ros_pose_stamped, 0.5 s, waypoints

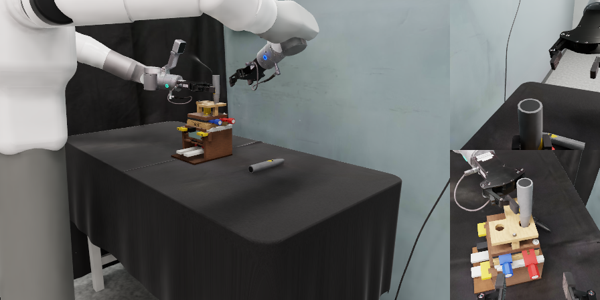R 560 -118 268, 14 86 -48, 99 -16 2, 59. L 570 44 231, 42 -90 -10, -90 -43 0, 23. Camera -209 -975 360, 61 75 -26, 77 -63 -1
right_pose: {position: {x: 0.5599, y: -0.1176, z: 0.2676}, orientation: {x: -0.652, y: -0.563, z: -0.391, w: 0.325}}
right_gripper: {position: 0.0587}
left_pose: {position: {x: 0.5704, y: 0.0436, z: 0.2312}, orientation: {x: 0.626, y: -0.396, z: 0.567, w: 0.360}}
left_gripper: {position: 0.0226}

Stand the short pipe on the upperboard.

right_pose: {position: {x: 0.5600, y: -0.1177, z: 0.2676}, orientation: {x: -0.652, y: -0.563, z: -0.391, w: 0.324}}
right_gripper: {position: 0.0586}
left_pose: {position: {x: 0.5697, y: 0.0443, z: 0.2158}, orientation: {x: 0.628, y: -0.396, z: 0.565, w: 0.360}}
left_gripper: {position: 0.0000}
